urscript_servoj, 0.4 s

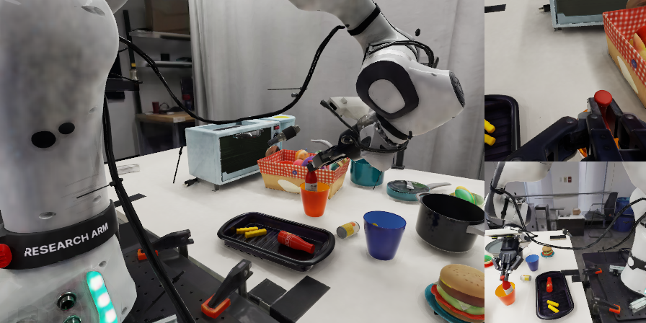R joints 5 39 -29 -109 70 96 33, 561 0 139, 2 83 -56, 100 -6 -5, 13. Camera -70 -396 360, 66 70 -27, 71 -70 -4
servoj([0.0940, 0.6789, -0.4993, -1.8956, 1.2156, 1.6719, 0.5764])
rq_move(216)

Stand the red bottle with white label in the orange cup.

servoj([0.0740, 0.7349, -0.4736, -1.8714, 1.2686, 1.7051, 0.5161])
rq_move(255)
